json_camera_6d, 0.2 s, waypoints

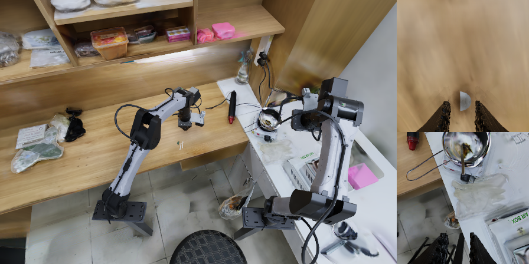R 355 -30 742, -2 10 100, 100 8 1, 20. L -69 -25 1082, -2 53 85, 0 85 -53, 23. Camera 917, 3 -55 -84
{"right": {"position": [0.355, -0.030, 0.742], "rotation": [0.080, -0.992, 0.097, 0.997, 0.081, 0.009], "gripper": 0.020}, "left": {"position": [-0.069, -0.025, 1.082], "rotation": [1.000, 0.014, 0.018, -0.002, 0.845, -0.534], "gripper": 0.023}}

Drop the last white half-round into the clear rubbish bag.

{"right": {"position": [0.356, -0.029, 0.742], "rotation": [0.079, -0.992, 0.096, 0.997, 0.080, 0.008], "gripper": 0.020}, "left": {"position": [-0.072, -0.011, 1.095], "rotation": [0.999, 0.026, 0.036, -0.001, 0.828, -0.561], "gripper": 0.023}}
